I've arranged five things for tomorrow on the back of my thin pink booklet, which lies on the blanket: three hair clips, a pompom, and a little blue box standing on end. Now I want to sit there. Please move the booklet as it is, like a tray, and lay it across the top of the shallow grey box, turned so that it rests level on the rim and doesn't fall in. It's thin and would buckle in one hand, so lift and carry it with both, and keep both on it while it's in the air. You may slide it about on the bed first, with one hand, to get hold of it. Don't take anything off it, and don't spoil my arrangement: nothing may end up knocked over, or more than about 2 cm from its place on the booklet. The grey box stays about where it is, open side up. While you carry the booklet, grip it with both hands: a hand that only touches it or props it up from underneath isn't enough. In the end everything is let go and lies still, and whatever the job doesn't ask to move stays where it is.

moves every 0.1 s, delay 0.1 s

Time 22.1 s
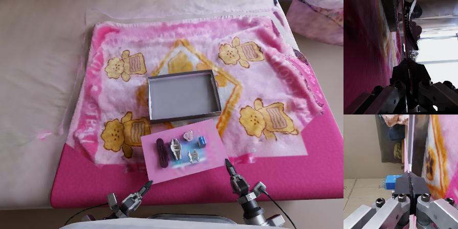C564 R536683299463502593501600498002e597616178 L473683279569501573500400502002e402605180

R504496536501494501499 L509496524501494499499
R504496536501495501499 L509496524501494499499
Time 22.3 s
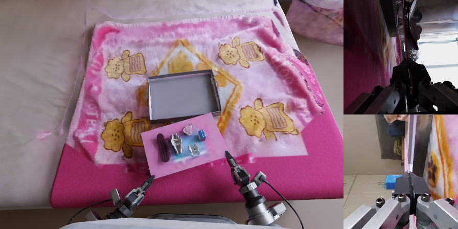C564 R537683306459502591500600498002e599618182 L474683283566501575500400502002e405607180

R504496536501495500499e502510520 L509496525501495499499
R504496536501495500499e501510521 L509495526501495500499
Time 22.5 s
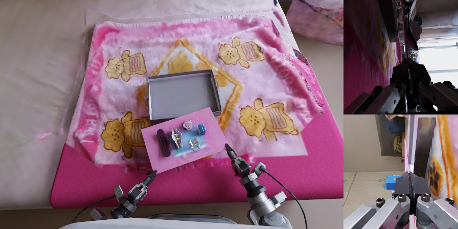C564 R538683313455502590501600498002e600620187 L476683288563501578500400502002e407609180

R504496536501495500499 L509496526501495500499
R503496536501495501499 L509496525501495499499
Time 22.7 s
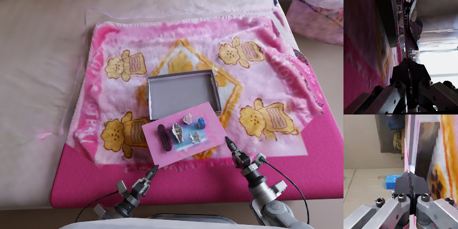C564 R538683320452502588501600498002e600622191 L477683293560502580501400502002e410612180

R503496536501494501499 L510496525501495499499
R503497536501494500499 L510496524501494499499
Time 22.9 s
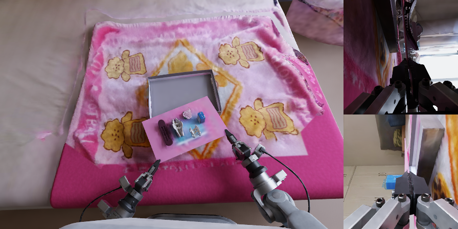C564 R539683327449501586500600498002e601624197 L479683298557502582500400502002e413614181

R503496535501495500499 L510496525501495500499
R503497535500495500499 L510497525501495500499
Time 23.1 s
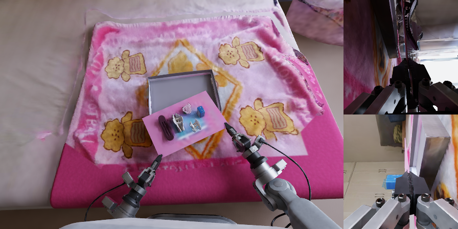C564 R539683334446502584501600499002e601625203 L481683303553502585500400502002e416616181

R503497536500495500499 L510496525501495499499
R503497536501495500499e494509531 L510497525501495499499
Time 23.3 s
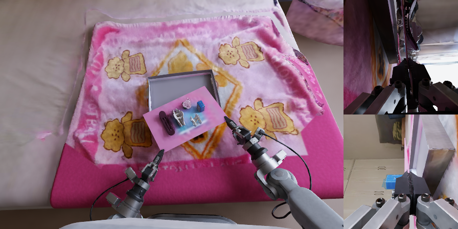C564 R540682341442502582501600498002e601627209 L483682308550502587500400502002e419619182

R502498535500495501499e492508532 L510497525500495500499
R503498536500495501499 L510497525500495500499
